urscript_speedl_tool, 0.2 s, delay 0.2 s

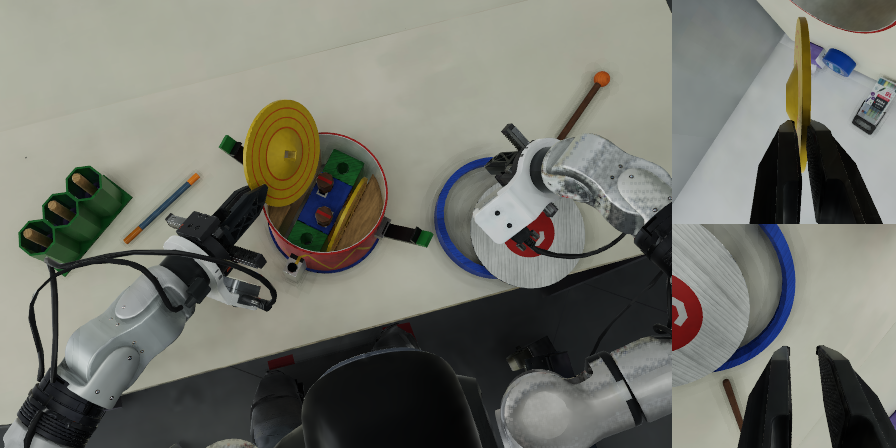R 194 807 246, -30 91 28, -70 -41 58, 14. L -85 714 193, 53 30 79, -77 55 31, 4. Camera 932, 0 98 22, 100 0 0

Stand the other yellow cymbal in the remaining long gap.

speedl(in_tool([0.000, 0.000, 0.000, 0.00, 0.00, 0.00]), a=5) # right
rq_move(212) # right
speedl(in_tool([-0.005, -0.028, 0.019, -0.19, 0.40, 0.55]), a=5) # left
rq_move(255) # left
